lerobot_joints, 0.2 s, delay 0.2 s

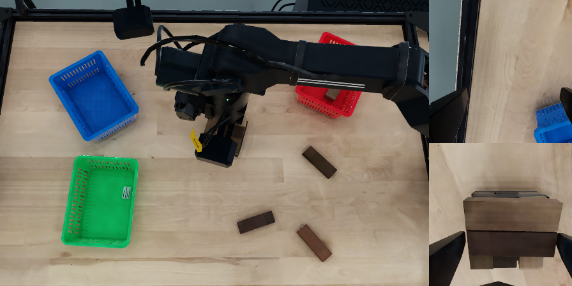R joints -15 134 117 -74 0 2, 110 -25 64, 0 0 -100, 96 -28 0, 78. L joints 45 130 122 -81 0 34, 313 145 112, 1 -2 -100, -98 -18 -1, 79. Camera -118 16 708, 29 -3 -96, -1 -100 3
{"right_j1.pos": -14.6, "right_j2.pos": 134.0, "right_j3.pos": 116.6, "right_j4.pos": -73.7, "right_j5.pos": -0.4, "right_j6.pos": 2.0, "right_grip.pos": 97, "left_j1.pos": 44.9, "left_j2.pos": 130.4, "left_j3.pos": 122.0, "left_j4.pos": -80.7, "left_j5.pos": 0.2, "left_j6.pos": 34.3, "left_grip.pos": 99}

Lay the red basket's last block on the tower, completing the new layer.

{"right_j1.pos": -14.6, "right_j2.pos": 133.9, "right_j3.pos": 117.5, "right_j4.pos": -74.6, "right_j5.pos": -0.4, "right_j6.pos": 2.1, "right_grip.pos": 100, "left_j1.pos": 44.9, "left_j2.pos": 130.4, "left_j3.pos": 122.0, "left_j4.pos": -80.7, "left_j5.pos": 0.2, "left_j6.pos": 34.3, "left_grip.pos": 100}
